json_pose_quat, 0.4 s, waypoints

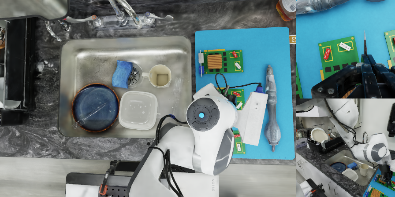R 454 -361 62, 2 -37 -93, -98 18 -9, 4. Camera 444 -185 865, 8 13 -99, 2 -99 -13
{"arm": {"position": [0.454, -0.361, 0.062], "rotation": [0.115, 0.622, -0.759, 0.153], "gripper": 0.004}}

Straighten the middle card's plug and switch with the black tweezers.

{"arm": {"position": [0.474, -0.372, 0.085], "rotation": [-0.069, 0.518, -0.851, 0.053], "gripper": 0.000}}
